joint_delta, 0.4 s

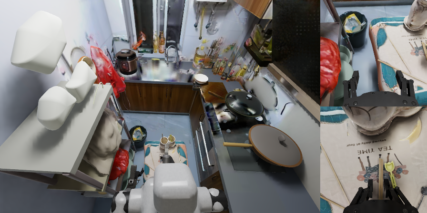R joints 1 -5 -31 -88 54 49 -65, 379 -25 87, 37 -2 -93, -10 -99 -2, 22. L joints 60 12 -1 -128 -9 13 -2, 256 218 185, 80 -12 -58, -13 -99 2, 72. Camera -45 64 1351, 66 -4 -75, -2 -100 3

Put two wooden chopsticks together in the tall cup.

R542501497594570483478501
